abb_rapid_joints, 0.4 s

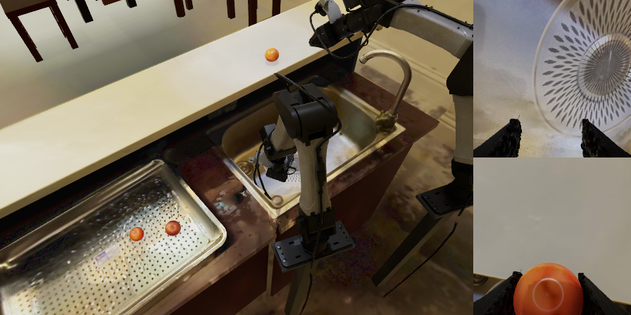R joints 23 117 121 -45 -2 -1, 515 -1 285, 68 34 -65, 43 -90 -1, 40. L joints -1 113 38 2 14 -50, 316 181 -76, 29 -25 -92, 67 -64 38, 43. Camera -278 487 814, 62 -15 -77, -31 -95 -6
T_ROB_R: MoveAbsJ [23.1,116.6,121.4,-45.0,-2.3,-1.4], vmax, fine, tool0;
T_ROB_R: g_MoveTo 40.2;
T_ROB_L: MoveAbsJ [-1.0,113.1,38.3,2.3,13.8,-50.0], vmax, fine, tool0;
T_ROB_L: g_MoveTo 43.2;

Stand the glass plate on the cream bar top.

T_ROB_R: MoveAbsJ [23.6,120.9,125.8,-40.7,-0.4,-0.5], vmax, fine, tool0;
T_ROB_R: g_MoveTo 38.1;
T_ROB_L: g_MoveTo 43.0;
